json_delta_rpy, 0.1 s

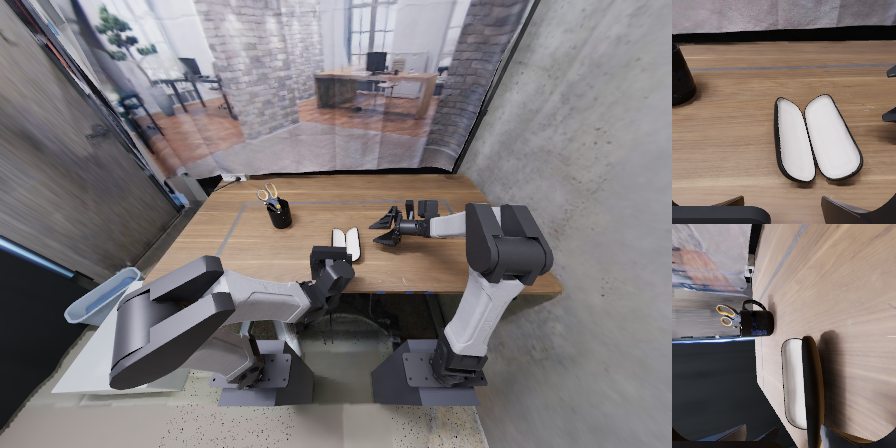R 389 -115 99, 38 87 -32, -7 -32 -95, 70. L 279 39 60, 93 -6 -37, -6 -100 1, 74. Camera -61 22 634, 69 1 -73, 0 -100 -1

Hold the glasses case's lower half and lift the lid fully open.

{"right": {"position": {"x": 1.1, "y": -2.1, "z": 3.8}, "rotation": {"roll": -0.4, "pitch": -0.4, "yaw": -0.1}, "grip": 0.95}, "left": {"position": {"x": 0.1, "y": -1.9, "z": 3.8}, "rotation": {"roll": -0.3, "pitch": 0.2, "yaw": -0.1}}}
